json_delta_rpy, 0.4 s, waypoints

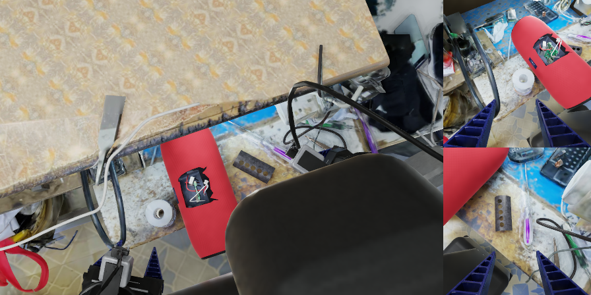R 192 -132 87, 44 35 -83, 64 -77 1, 56. L 156 191 149, 65 -38 -66, -51 -86 -1, 57. Camera 129 48 1107, 15 -5 -99, -33 -94 0

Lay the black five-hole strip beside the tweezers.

{"right": {"position": {"x": 17.3, "y": 49.0, "z": -26.7}, "rotation": {"roll": -2.7, "pitch": 3.0, "yaw": -0.2}}, "left": {"position": {"x": -0.2, "y": 0.1, "z": 0.0}, "rotation": {"roll": 0.1, "pitch": 0.1, "yaw": 0.0}, "grip": 0.54}}
